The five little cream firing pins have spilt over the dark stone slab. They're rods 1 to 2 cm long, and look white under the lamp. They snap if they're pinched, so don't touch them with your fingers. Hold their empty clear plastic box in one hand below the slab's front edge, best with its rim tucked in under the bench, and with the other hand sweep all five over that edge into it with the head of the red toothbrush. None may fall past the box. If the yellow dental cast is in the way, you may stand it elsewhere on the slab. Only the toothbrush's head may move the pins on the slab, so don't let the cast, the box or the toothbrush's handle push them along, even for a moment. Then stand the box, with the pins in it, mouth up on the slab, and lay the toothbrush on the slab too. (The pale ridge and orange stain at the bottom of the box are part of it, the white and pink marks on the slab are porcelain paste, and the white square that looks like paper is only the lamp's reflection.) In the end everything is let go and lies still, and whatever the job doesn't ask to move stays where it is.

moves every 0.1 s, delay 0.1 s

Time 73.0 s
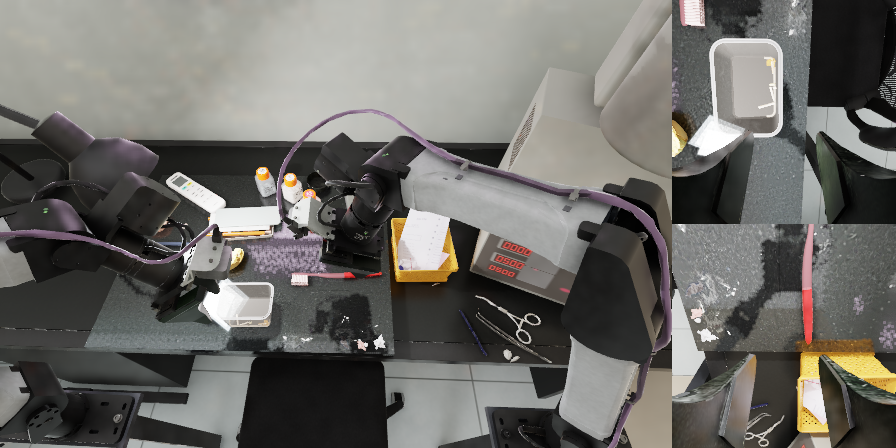C554 R503638328468595500504501600052 L445635307563578493501491400052

hold
hold
hold
hold
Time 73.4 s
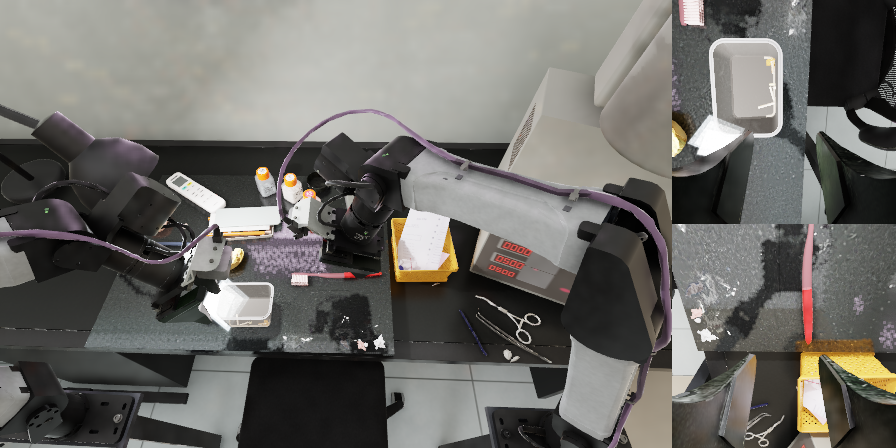C554 R503638328468595500504501600052 L445636307563578493501491400052

done
